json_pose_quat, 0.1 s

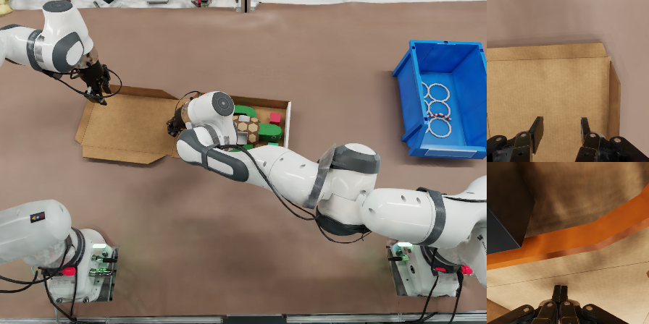R 442 284 19, 24 59 -77, -93 38 0, 1. L 515 500 81, -11 1 -99, 99 -12 -11, 44. Camera -96 21 1036, 36 0 -93, -1 -100 0
{"right": {"position": [0.442, 0.284, 0.019], "rotation": [0.283, -0.524, 0.781, 0.189], "gripper": 0.001}, "left": {"position": [0.515, 0.500, 0.081], "rotation": [0.041, -0.749, -0.661, 0.039], "gripper": 0.044}}

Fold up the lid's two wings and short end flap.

{"right": {"position": [0.439, 0.278, 0.007], "rotation": [0.270, -0.526, 0.785, 0.184], "gripper": 0.000}, "left": {"position": [0.502, 0.537, 0.085], "rotation": [0.030, -0.749, -0.661, 0.026], "gripper": 0.035}}
